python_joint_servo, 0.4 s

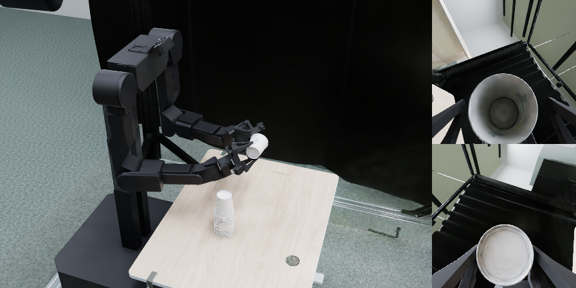R joints -3 -2 13 -90 -82 20 21, 447 -15 259, 75 57 33, 41 -1 -91, 61. L joints 2 0 -11 90 85 -22 -24, 445 39 262, 74 -58 35, -43 0 90, 99. Camera 820 -1466 1309, -28 78 -56, 94 34 0
right.servo_j([-0.047, -0.037, 0.233, -1.573, -1.435, 0.350, 0.359])
right.gripper.move(0.061)
left.servo_j([0.040, 0.005, -0.190, 1.577, 1.488, -0.389, -0.411])
left.gripper.move(0.099)

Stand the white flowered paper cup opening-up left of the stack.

right.servo_j([-0.050, -0.019, 0.248, -1.576, -1.451, 0.346, 0.340])
right.gripper.move(0.060)
left.servo_j([0.045, 0.000, -0.190, 1.575, 1.491, -0.384, -0.414])
